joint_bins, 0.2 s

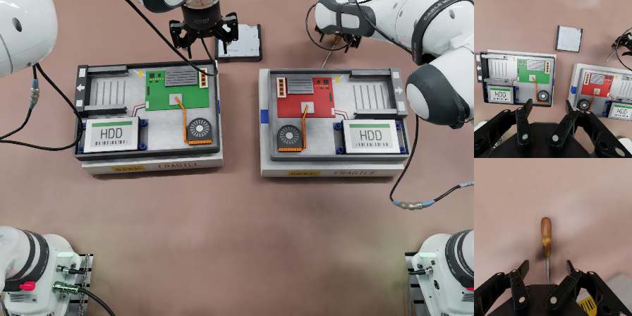R joints 34 51 -19 -84 18 134 40, 685 -296 21, 2 -3 -100, -49 -87 1, 83. L joints -60 11 15 -99 -4 110 -50, 436 88 323, -3 -3 -100, 14 -99 2, 75. Camera -95 19 1042, 35 0 -94, 0 -100 0

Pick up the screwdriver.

127 128 129 129 129 127 127 242 128 128 128 129 127 127 128 217
